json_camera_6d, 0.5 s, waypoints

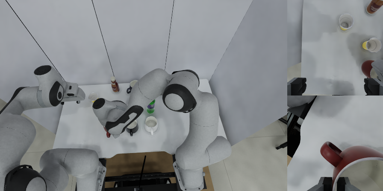R -205 214 1044, 9 61 78, -54 -63 56, 6. L -420 39 918, 2 52 85, 100 -7 2, 78. Camera 1105, -2 -53 -85
{"right": {"position": [-0.205, 0.214, 1.044], "rotation": [-0.837, 0.473, -0.276, -0.540, -0.631, 0.556], "gripper": 0.006}, "left": {"position": [-0.420, 0.039, 0.918], "rotation": [-0.076, -0.848, 0.524, 0.997, -0.075, 0.024], "gripper": 0.078}}

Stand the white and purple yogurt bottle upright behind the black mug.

{"right": {"position": [-0.203, 0.212, 1.043], "rotation": [-0.799, 0.519, -0.303, -0.593, -0.600, 0.537], "gripper": 0.000}, "left": {"position": [-0.420, 0.039, 0.918], "rotation": [-0.075, -0.848, 0.524, 0.997, -0.074, 0.024], "gripper": 0.078}}
